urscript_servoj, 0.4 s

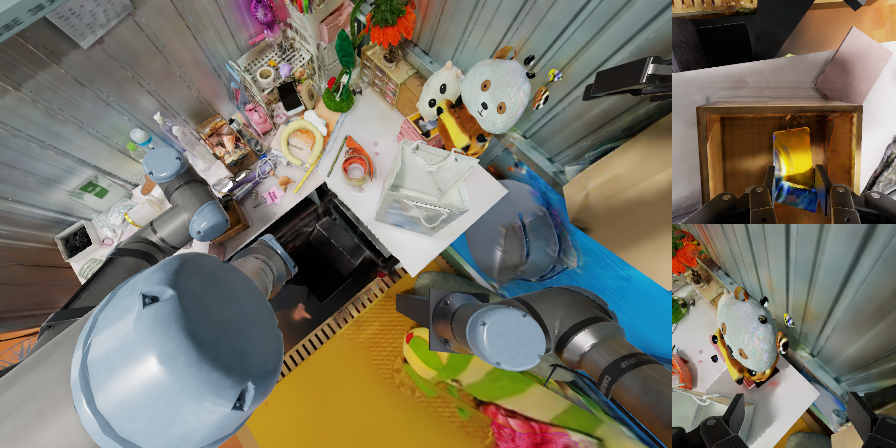R joints -72 -53 -111 -78 82 16, 371 -366 403, 48 1 -88, 0 -100 0, 87. L joints -47 -73 -154 -41 101 188, 239 417 4, -11 16 -98, -57 80 19, 38. Camera 75 -2 735, 23 7 -97, 8 -100 -6
servoj([-1.2571, -0.9271, -1.9418, -1.3656, 1.4263, 0.2715]) # right
rq_move(1) # right
servoj([-0.8161, -1.2805, -2.6906, -0.7078, 1.7587, 3.2833]) # left
rq_move(145) # left

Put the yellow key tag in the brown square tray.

servoj([-0.8222, -1.3010, -2.6900, -0.6957, 1.7642, 3.2773]) # left
rq_move(101) # left
